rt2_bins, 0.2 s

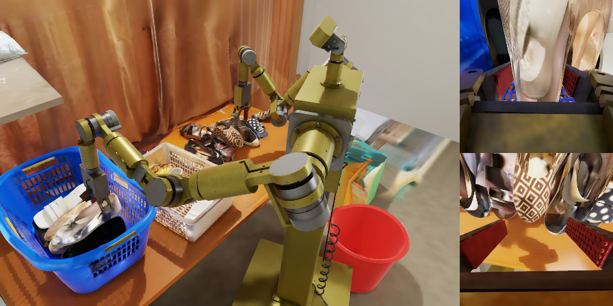R 429 -386 147, -1 8 -100, -15 -98 -8, 83. L 654 390 147, 12 -3 -99, 92 -36 12, 62. Camera -71 994 966, 31 -76 -56, -93 -38 0

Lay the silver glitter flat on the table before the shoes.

0 137 161 145 144 134 93 0 127 126 172 123 121 133 189
